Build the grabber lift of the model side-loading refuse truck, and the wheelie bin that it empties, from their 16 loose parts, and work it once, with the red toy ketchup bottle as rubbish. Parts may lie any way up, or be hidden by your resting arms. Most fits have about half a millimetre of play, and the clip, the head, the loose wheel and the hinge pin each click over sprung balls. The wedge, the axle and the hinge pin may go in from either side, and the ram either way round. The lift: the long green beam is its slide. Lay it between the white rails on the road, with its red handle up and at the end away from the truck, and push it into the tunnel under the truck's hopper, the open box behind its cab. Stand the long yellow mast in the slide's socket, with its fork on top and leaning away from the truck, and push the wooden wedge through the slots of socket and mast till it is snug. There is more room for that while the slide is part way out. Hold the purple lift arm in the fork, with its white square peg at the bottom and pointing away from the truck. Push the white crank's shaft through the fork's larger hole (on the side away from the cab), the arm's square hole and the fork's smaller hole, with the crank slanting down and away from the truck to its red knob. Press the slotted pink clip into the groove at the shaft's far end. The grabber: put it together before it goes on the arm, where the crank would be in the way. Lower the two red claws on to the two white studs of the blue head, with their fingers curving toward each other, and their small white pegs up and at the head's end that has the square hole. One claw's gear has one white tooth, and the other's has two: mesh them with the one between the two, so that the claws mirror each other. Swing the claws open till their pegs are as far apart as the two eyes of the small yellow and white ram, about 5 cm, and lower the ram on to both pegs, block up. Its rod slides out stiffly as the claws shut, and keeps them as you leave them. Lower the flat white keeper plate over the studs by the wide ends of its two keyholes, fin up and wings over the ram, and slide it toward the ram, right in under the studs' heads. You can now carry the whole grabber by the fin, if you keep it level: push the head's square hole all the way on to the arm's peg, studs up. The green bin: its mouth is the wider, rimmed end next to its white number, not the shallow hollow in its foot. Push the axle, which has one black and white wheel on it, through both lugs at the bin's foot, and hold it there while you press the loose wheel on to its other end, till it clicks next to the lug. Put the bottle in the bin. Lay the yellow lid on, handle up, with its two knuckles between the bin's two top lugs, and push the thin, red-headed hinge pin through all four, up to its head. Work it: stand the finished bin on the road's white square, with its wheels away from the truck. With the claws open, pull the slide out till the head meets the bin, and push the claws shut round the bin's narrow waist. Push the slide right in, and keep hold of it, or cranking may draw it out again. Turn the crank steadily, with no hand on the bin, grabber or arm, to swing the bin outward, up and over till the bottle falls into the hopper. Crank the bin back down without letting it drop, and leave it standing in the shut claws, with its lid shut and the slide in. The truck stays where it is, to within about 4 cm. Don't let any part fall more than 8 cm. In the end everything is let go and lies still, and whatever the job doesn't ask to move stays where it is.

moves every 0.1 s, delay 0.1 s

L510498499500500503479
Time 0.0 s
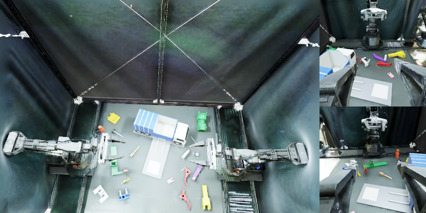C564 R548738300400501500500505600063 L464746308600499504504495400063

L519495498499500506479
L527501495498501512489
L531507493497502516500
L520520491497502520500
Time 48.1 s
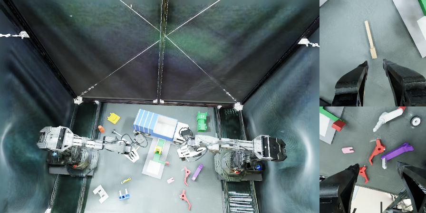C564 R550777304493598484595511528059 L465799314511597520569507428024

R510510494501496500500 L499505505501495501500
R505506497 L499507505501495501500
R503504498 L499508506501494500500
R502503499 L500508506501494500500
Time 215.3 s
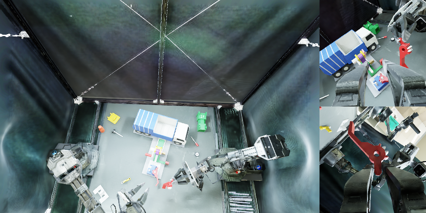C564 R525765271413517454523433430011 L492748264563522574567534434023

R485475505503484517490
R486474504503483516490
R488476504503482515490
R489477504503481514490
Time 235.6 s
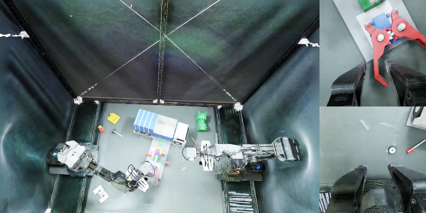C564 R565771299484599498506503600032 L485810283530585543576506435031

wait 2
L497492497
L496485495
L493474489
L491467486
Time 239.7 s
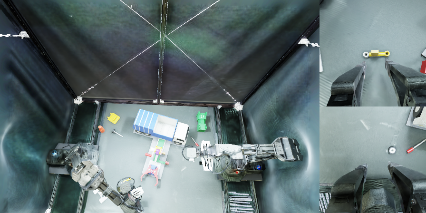C564 R565771299484599498506503600032 L461806266459567562586506551031

L497509508
L496510510
L496509509
L498505505
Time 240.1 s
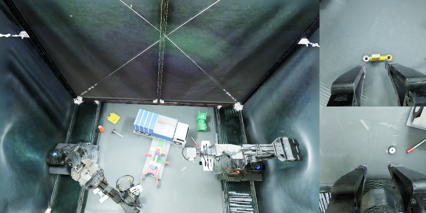C564 R565771299484599498506503600032 L459810270459568561586506551031

L499503504
L500503504
L500504505
L499504505
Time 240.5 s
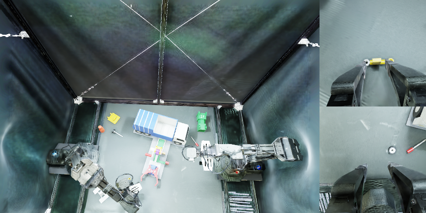C564 R565771299484599498506503600032 L458812271459568561586506551031

L499504505
L499504505
L501503503
L501501501
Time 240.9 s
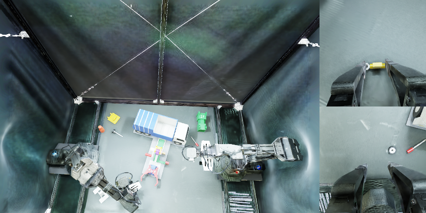C564 R565771299484599498506503600032 L457813273459568561586506551031

L502499500
hold
L502499500
L502499500
L502498500
hold
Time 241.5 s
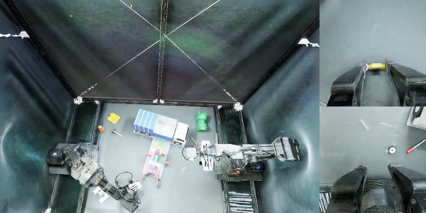C564 R565771299484599498506503600032 L458813273460568561586506551031

hold
L500500500500501500469
L500500500500500500468
L500500500500500499483
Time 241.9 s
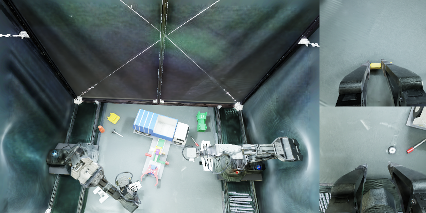C564 R565771299484599498506503600032 L458813273460569561586505551015

L500500499500500500486
L500501499500500500486
L500500500501500500486
hold
L500501499
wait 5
L500495500
L499489500
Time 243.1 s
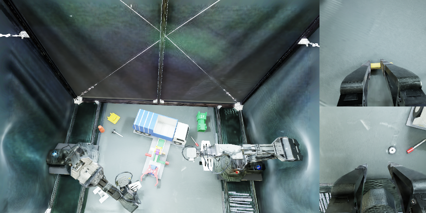C564 R565771299484599498506503600032 L458813273460568561586505551015

L500481500
L501473499
L512464504499507499490
L522459510499515499490
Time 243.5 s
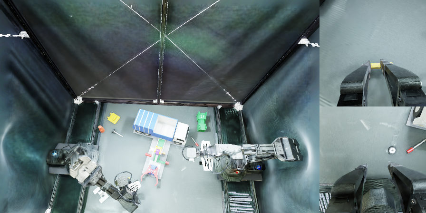C564 R565771299484599498506503600032 L458806274461567563587505549015

L531465514499519499490
L536472516499519498490
L530481515500514498490
L532485517500514498490
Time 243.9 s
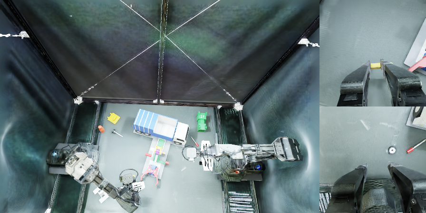C564 R565771299484599498506503600032 L468797278475567570596506528015

L536487518499517498490
L532488516499514498490
L534489518499514498490
L537490519499517498490
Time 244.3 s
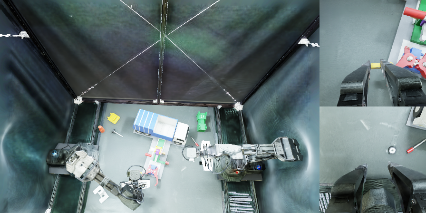C564 R565771299484599498506503600032 L477795284488567574599507510015

L533491516499514498490
L534492517499514497490
L533495516500515498490
L532495516500514498490
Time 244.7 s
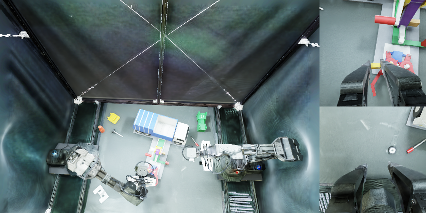C564 R565771299484599498506503600032 L488794289502567574599507491015

L521496512500509498490
L517499510499507498490
L515504508500507499490
L514505509500506499490
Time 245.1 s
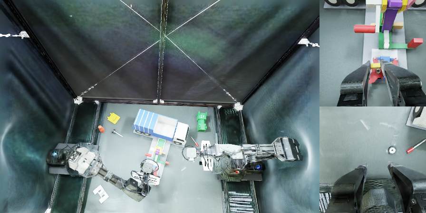C564 R565771299484599498506503600032 L494795291511567573598505481015

L511506510501505500490
L508508509501504501490
L506508508501504501490
L506508508501504501490
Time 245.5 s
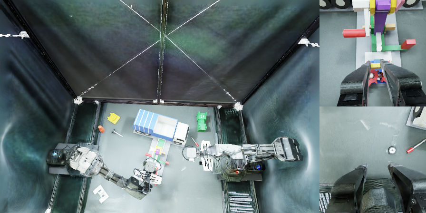C564 R565771299484599498506503600032 L498796293515567572597504476015

L506508508501504501490
L506508508501503502490
L504505507
L502503506
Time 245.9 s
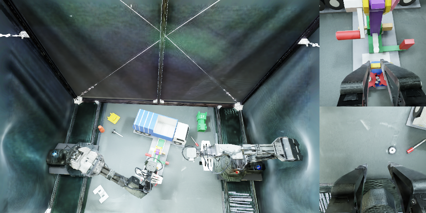C564 R565771299484599498506503600032 L499798294516567572596505474015

L502501505
L502501504
L501501504
L501501504
L501500503
L500501503
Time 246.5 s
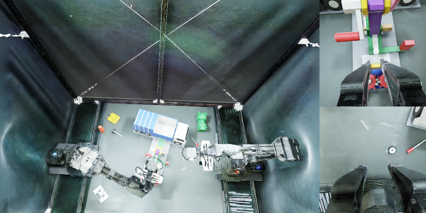C564 R565771299484599498506503600032 L500798295517567572596505473015

hold
hold
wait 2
L499501500499499501490
L499500501498498501490
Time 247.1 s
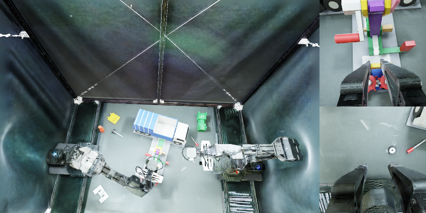C564 R565771299484599498506503600032 L499799295516567572596506473016

L500501501
L501502500
L502502499
L502503498
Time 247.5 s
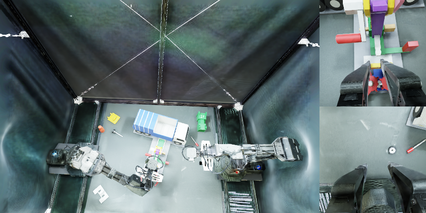C564 R565771299484599498506503600032 L499799296515568572596507474016

L502502498
L501501499
hold
hold
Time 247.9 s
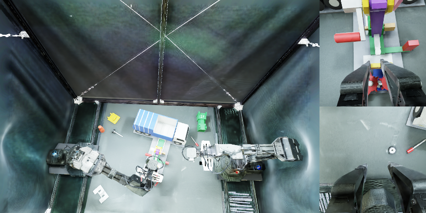C564 R565771299484599498506503600032 L499800296515568572596507474016

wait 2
L501500499
L501500498
L501500498
L501500498
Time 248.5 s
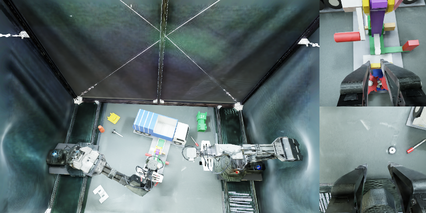C564 R565771299484599498506503600032 L499800296515568572596506474016

L501500498
L501501498
L501502498
L501504498
L501505499
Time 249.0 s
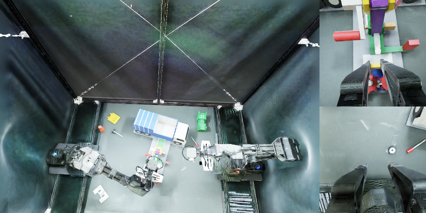C564 R565771299484599498506503600032 L499801296515568572596506474016

L501506499
L500506499
L500508500
L499505500
